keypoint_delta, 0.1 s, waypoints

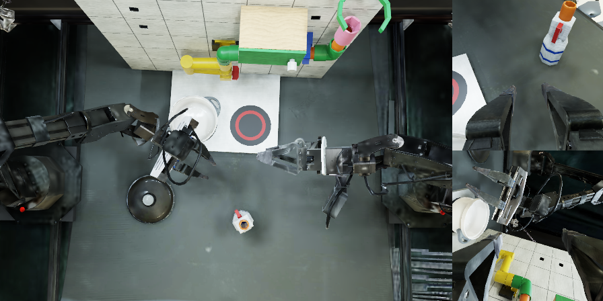R 71 700 56, -96 29 -3, -28 -94 -18, 67. L -50 858 36, 75 47 -48, -48 -12 -87, 30. Camera 949, -1 100 9, 100 1 0

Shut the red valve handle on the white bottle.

R493526510495488446503474488 L528505505463474457490472449
